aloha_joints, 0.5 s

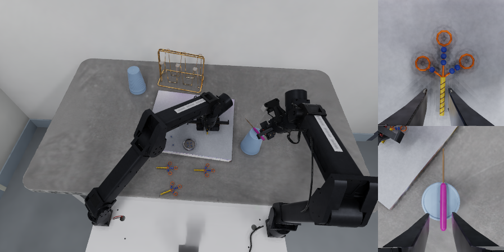R joints -1 77 63 -52 -15 -31, 310 -264 164, 37 25 -89, 54 -84 -1, 23. L joints -46 145 131 -66 -12 -47, 389 -57 28, 23 2 -97, 3 -100 -1, 20. Camera -166 2 853, 57 2 -82, 6 -100 2
[-0.806, 2.539, 2.291, -1.153, -0.202, -0.823, 0.23, -0.023, 1.340, 1.106, -0.913, -0.263, -0.533, 0.26]

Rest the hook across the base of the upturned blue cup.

[-0.807, 2.537, 2.301, -1.162, -0.202, -0.823, 0.24, -0.024, 1.336, 1.111, -0.917, -0.271, -0.535, 0.27]
